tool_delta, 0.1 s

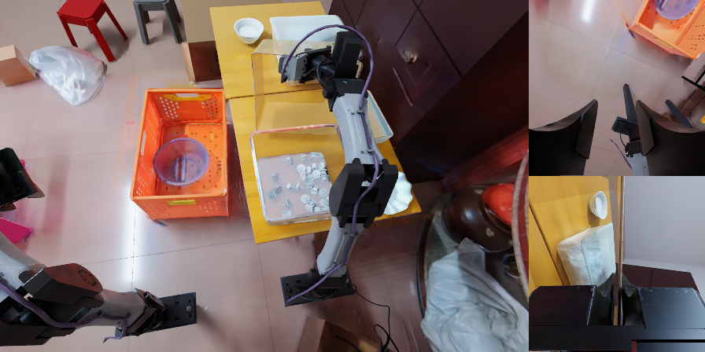R 164 527 649, -50 31 81, -1 -94 35, 6. L -475 565 195, -21 91 36, 86 -1 51, 54. Camera 844, 7 90 42, 100 -8 0

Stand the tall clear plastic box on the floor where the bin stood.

R554503539502507498494 L500500500500500500501
